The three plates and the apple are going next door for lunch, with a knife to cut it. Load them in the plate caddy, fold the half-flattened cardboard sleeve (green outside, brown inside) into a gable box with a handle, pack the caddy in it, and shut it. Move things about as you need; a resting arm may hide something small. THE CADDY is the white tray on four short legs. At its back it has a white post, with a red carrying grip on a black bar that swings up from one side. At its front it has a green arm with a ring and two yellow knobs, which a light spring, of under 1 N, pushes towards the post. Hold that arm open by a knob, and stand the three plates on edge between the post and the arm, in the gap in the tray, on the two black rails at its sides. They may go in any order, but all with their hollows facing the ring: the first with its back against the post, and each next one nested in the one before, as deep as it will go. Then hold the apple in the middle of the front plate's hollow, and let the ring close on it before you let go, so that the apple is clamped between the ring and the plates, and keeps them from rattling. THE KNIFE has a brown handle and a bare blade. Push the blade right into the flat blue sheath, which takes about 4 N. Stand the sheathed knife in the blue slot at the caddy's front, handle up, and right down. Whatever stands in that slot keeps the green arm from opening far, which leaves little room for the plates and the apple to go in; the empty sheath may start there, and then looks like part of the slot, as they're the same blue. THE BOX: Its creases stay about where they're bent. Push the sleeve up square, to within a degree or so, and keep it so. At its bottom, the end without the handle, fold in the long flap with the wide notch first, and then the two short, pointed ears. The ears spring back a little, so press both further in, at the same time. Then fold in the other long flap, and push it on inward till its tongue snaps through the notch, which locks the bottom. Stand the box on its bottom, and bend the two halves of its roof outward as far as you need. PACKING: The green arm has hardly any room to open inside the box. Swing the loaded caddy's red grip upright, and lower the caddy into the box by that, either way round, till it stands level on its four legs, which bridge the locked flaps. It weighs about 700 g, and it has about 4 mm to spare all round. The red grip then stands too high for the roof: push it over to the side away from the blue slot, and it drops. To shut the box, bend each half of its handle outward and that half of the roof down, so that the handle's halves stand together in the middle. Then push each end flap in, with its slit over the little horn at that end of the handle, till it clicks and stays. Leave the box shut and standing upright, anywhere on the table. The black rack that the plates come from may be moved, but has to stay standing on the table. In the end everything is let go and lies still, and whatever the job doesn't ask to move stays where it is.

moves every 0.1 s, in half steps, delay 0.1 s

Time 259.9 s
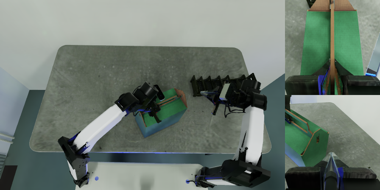C564 R572670340428550549549486586000 L522683325551584521540498408006

R489514479481498512500 L497502499499500503495
R489514479480498513500
R488514477480500513500 L497504499
R489514479480500513500 L497504499498500501530
R489514479481498512500 L497504499498500501530
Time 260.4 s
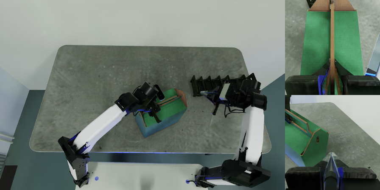C564 R572670340428550549549486586000 L522683325551584521540498408009

R488514477481498512500 L497504499498500501522
R488514477480500513500 L499504498
R489514479480500513500
R489514479480498513500
R488514477480498513500
R488514477480500513500 L484478490
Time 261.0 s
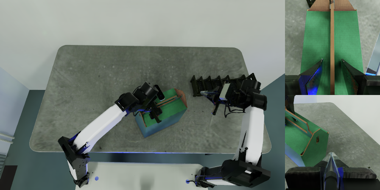C564 R572670340428550549549486586000 L522683325551584521540498408035

R489514479481500512500 L469452484
R489514479481498512500 L460432480
R489514479480498513500 L471450483
R479520477477496516500 L462464479503500494500
R470524477475492517500 L450468474507500487500
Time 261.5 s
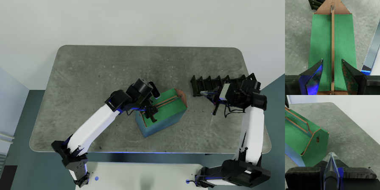C564 R571670340428550549549486586000 L515674322551584520540498408035

R467524476475490517500 L456458480509500482500
R467528476474490520500 L456464480514500475500
R465528476474488520500 L449478475514500470500
R469526475475490517500 L458476479515502472500
R469526475473490518500 L461480482517502468500
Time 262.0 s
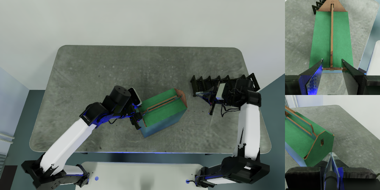C564 R566674339422548541543492590000 L501667315564571528541498409035

R466526475474488520500 L460498480517502468500
R469524475473490518500 L467494484516502474500
R475520474474492516500 L485498492515502477500
R478516475476494515500 L491514496510502481500
R481516476476496515500 L494516497508500485500
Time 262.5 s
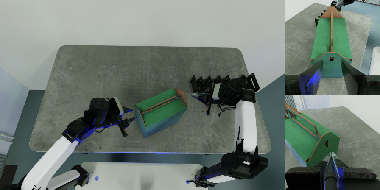C564 R562677339418546534537497593000 L494672312576557532540499408035

R482512478478496514500 L496506497509500486500
R484514477476496515500 L497502499507500487500
R485514476476496515500 L496502500506500490500
R486512478478496514500 L496502497506500490500
R486512478478496514500 L496502497504500491500
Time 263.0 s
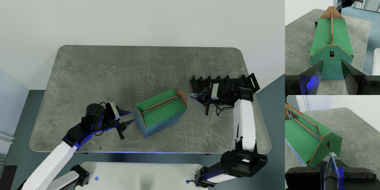C564 R560678339416545532535499594000 L492676311580550534540500408035

R485512476477498512500 L496504497504500491500
R486508478477498512500 L497500499504500491500
R488508477479498511500 L500494500503500494500
R491508478479500511500 L501490502
R491508478479500511500 L500492500
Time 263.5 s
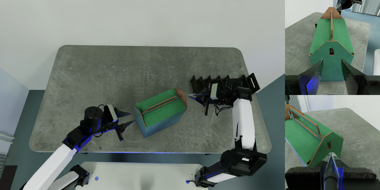C564 R560678339416544531534499594000 L492677311581546535540500408035

R491508478479500511500 L500492500
R491508478479500511500 L500492500
R491506478479500511500 L500492500
R490506476477500512500 L502492499
R490506476477500512500 L502492499
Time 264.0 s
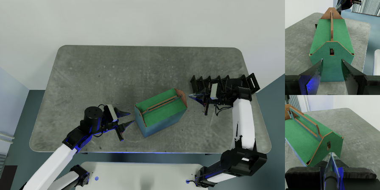C564 R560678339416544531534499594000 L492677311582546535540500408035

R490506476477500512500 L500494500
R490506476479500511500 L500494500
R491506478479500511500 L500494500
R491506478479500511500 L500494500
R490508476479500511500 L501494497
R477510474479500511500 L512496505
R465512471477500512500 L524496512
R460512471479500511500 L531496520
R461514473478500509500 L531494520
R465514471478500509500 L527494517
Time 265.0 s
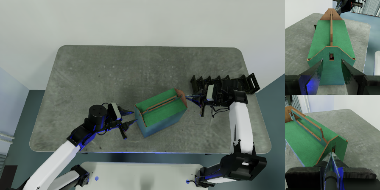C564 R554678337415543530533499594000 L497677313582546534539500408035

R471514470477500508500 L526494516
R475514470477500508500 L521494514
R477516469477500508500 L518496513
R477520469477500508500 L517498511
R478522471476500506500 L517500511
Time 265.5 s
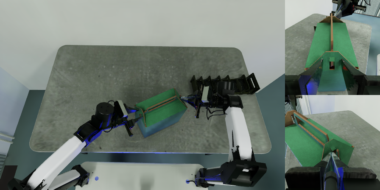C564 R550678336415542532534498594000 L502678316582546535539500408035

R474526468474498507500 L514500511
R473530465474498507500 L514502511
R480530465471498506500 L510500506
R480530465470496507500 L509500504
R506524477468494508500 L487494493
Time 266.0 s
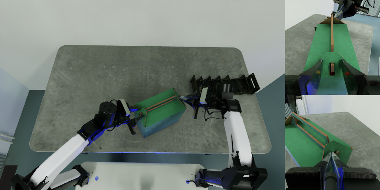C564 R548678336416541535536495593000 L503678317581546536540500408035

R533514490470494507500 L467488484
R538512491471498506500 L465488480
R539500493477508508540 L458486477500500500509
R533494494480516510540 L456486476498500501509
R529494496480518510532 L456484476498500501505
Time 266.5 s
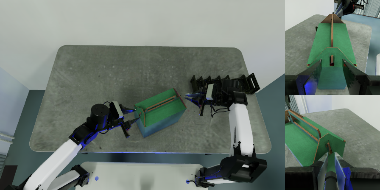C564 R557677340417543536540500592031 L495675313582545536541500409043

R524498494480516510512 L465488480
R516504492479514511500 L471488483
R513506491479512511500 L477488487
R510508488478510509500 L483490489
R509512486478508509500 L486490489
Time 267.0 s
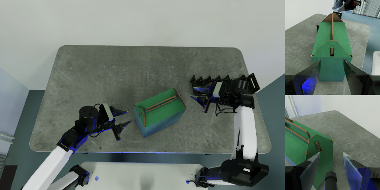C564 R563674342421542545549500587043 L488673310581546536541499409043

R507514487480508508500 L486490489
R507512487480508508500 L486490491
R506514486480508508500 L486492491
R503516485480506508500 L489492492
R499518485480504508500 L495494494
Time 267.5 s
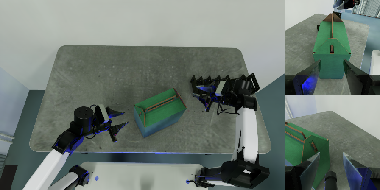C564 R566672344424541550555500584043 L485671308581546536541499409043

R496520484480502508500 L498496496
R495522482480500508500 L499496498
R494522480480500508500 L499496498
R496522479480500508500 L499496498
R494522480480500508500 L499496498
R494522480480500508500 L499496498
R494522480480500508500 L499496498
R494522480480500508500 L499496498
R494520480480500508500
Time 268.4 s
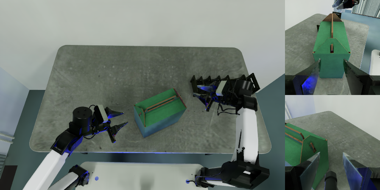C564 R567672344424542550555501583043 L485671308582546536541499409043

R495516482481500507500
R496512488487500505500
R495510491489498506500
R495510491489500506500
R495508491489500506500
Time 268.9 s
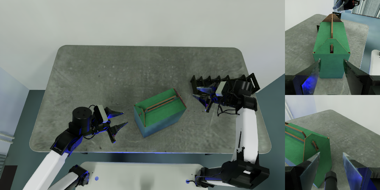C564 R566674343424543548556505583043 L485671308582545536540499409043

R495508491491498505500
R495506491491498505500
R495506491491498505500
R495506491491498505500
R495506491491498505500
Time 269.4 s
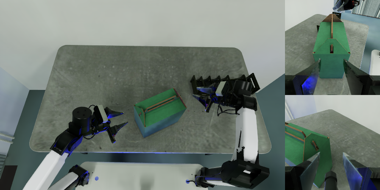C564 R566674343423543548556506583043 L485671308582545536540499409043

R495506491493500504500
R495506491493500504500
R495506491493498504500
R497506490491498505500
R495506491491498505500
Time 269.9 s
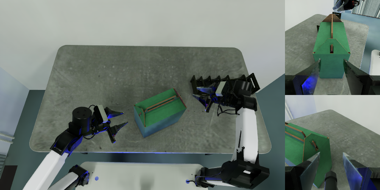C564 R566674343424543548556505583043 L485671308582545536540499409043

R495506491491500505500
R495506491491500505500
R495506491491498505500
R495506491491498505500
R494506489491498505500
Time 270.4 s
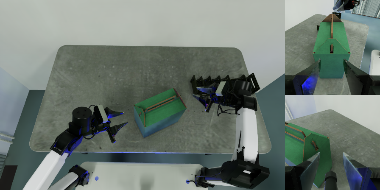C564 R566674342424543548556506583043 L485671308582545536540499409043

R495506491493498504500
R495506491493498504500
R495506491491498505500
R495506491491500505500
R495506491491500505500
R495506491493498504500
R495506491491498505500
R495506491491498505500
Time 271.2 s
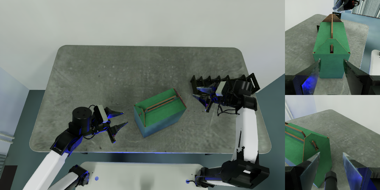C564 R567674343424543548556506583043 L485671308582545536540499409043

R495506491491498505500
R495506491493500504500
R495506491493500504500
R495506491491498505500
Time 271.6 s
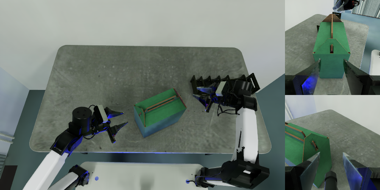C564 R567674343424543549556505583043 L485671308582545536540499409043

done
